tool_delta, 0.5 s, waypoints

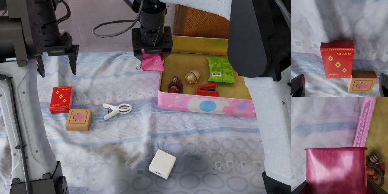R 17 440 556, 1 97 26, 100 -2 7, 52. L -245 457 517, 3 98 -20, 100 -1 10, 84. Camera 548, 0 74 67, 100 0 0

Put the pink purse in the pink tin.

R547582485499518506495 L500500500500500500499
